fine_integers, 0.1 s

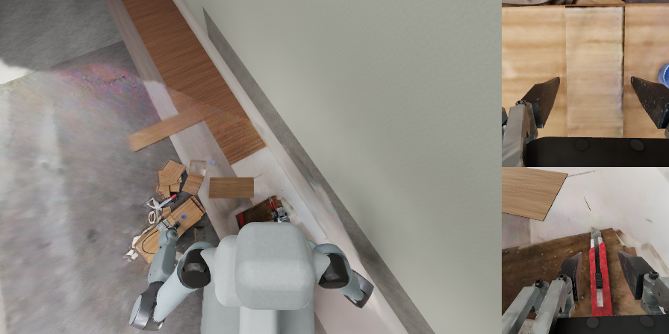R 291 -115 85, 68 23 -70, 32 -95 1, 41. L 160 556 48, 28 27 -92, 70 -71 0, 75. Camera 67 48 1481, 34 0 -94, 1 -100 0
29080,-11537,8499,-27486,-4585,-11647,4051,16014,55600,4797,-27204,-11192,-5520,7540

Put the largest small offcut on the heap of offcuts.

29076,-11547,8478,-27471,-4571,-11648,4098,16079,55493,5678,-27202,-11196,-5507,7660
